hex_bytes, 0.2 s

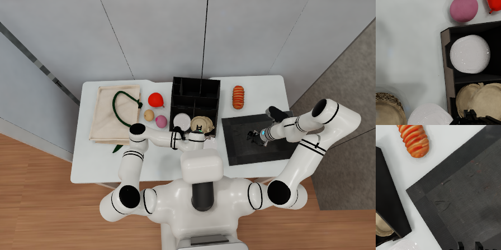R 292 1147 337, -23 97 12, 85 26 -46, 22. L 36 1148 371, 6 92 40, 15 -40 90, 3. Camera 1278, -1 94 34, 100 1 0

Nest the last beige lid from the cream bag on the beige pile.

800800800800800800A47795817809800800800FFF
